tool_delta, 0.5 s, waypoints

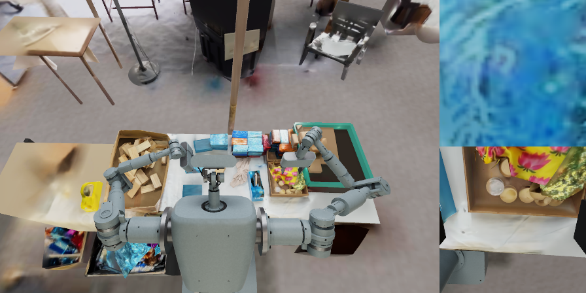R 374 1233 527, 0 100 -3, 100 0 2, 88. L -181 1335 610, 24 97 3, 8 1 -100, 75. Camera 1474, -2 87 49, 100 2 0

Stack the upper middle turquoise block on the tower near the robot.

R499502501500500500499 L471638507496503510493
